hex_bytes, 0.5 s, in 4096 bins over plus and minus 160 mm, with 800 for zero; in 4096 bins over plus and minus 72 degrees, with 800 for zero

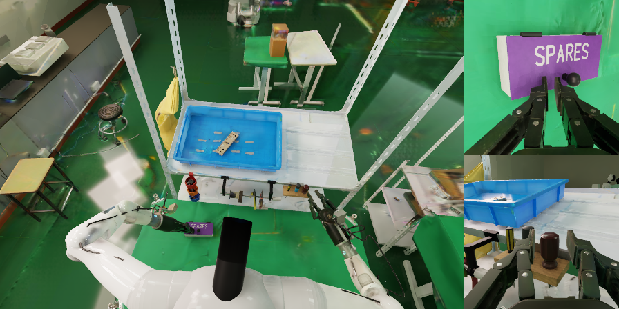R 405 957 578, -38 -14 92, 93 -4 38, 38. L -182 1229 503, 57 81 14, 82 -58 1, 9. Camera 1281, 2 76 65, 100 -3 0

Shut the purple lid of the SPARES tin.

80080080080080080099180C8227C680A8077FAE9E
